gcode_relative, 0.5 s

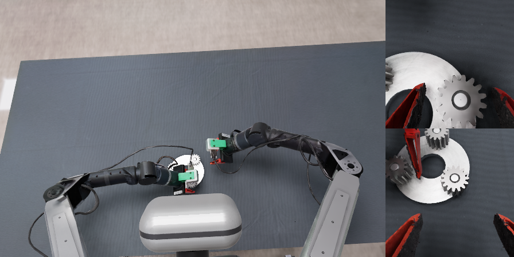R 432 -96 85, 2 65 -76, 100 -2 0, 62. L 341 -5 27, -2 -64 -77, -100 2 0, 62. Camera 75 -12 1193, 39 -1 -92, -7 -100 -2

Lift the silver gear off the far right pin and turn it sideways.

T1 G91 G1 X0.5 Y43.0 Z-4.4 A-0.6 B0.2 C-3.9 S62.1
T2 G91 G1 X2.4 Y33.0 Z54.5 A0.0 B0.0 C0.0 S62.3
